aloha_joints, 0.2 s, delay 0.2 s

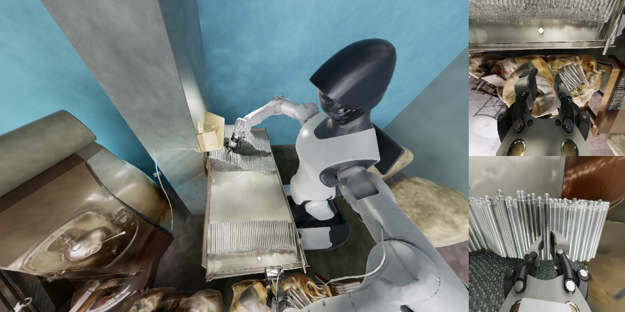R joints -31 -22 26 -101 -74 -42 26, 490 -290 174, 49 27 -83, 85 5 52, 12. L joints 126 36 -72 -80 66 -34 46, 314 503 189, 1 -38 -93, -100 -3 0, 29. Camera 476 444 1009, -4 -64 -77, -100 6 -1
[2.192, 0.636, -1.260, -1.393, 1.149, -0.602, 0.809, 0.24, -0.545, -0.384, 0.453, -1.770, -1.286, -0.737, 0.462, 0.10]

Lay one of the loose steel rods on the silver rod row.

[2.192, 0.636, -1.261, -1.393, 1.149, -0.602, 0.809, 0.25, -0.547, -0.399, 0.449, -1.757, -1.295, -0.735, 0.458, 0.08]
